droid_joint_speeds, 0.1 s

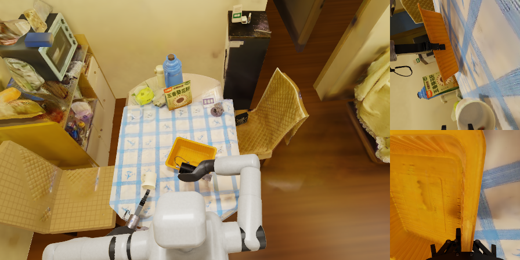R joints 84 15 -114 -89 -84 -52 29, 440 8 52, 36 8 -93, -87 38 -31, 4. L joints -5 74 82 -110 42 39 48, 306 227 85, 91 -40 -12, 1 31 -95, 36. Camera -94 -47 1373, 53 -2 -85, -7 -100 -3

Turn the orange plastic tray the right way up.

[-0.06, -0.03, -0.04, 0.07, -0.06, 0.06, -0.04, 1.00, 0.01, 0.00, 0.00, 0.01, 0.00, 0.00, 0.00, 0.50]
